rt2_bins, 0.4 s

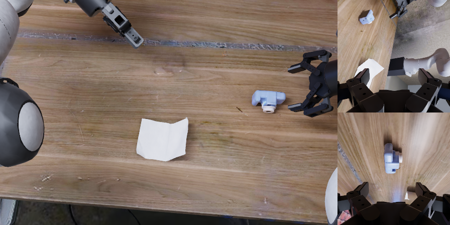R 574 -257 131, 12 62 -78, -99 0 -15, 85. L 606 102 238, -55 -72 -42, -48 -13 87, 85. Camera 85 -1 1047, 41 3 -91, 7 -100 0

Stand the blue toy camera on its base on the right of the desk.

0 128 128 128 128 128 128 0 128 128 128 128 128 128 0
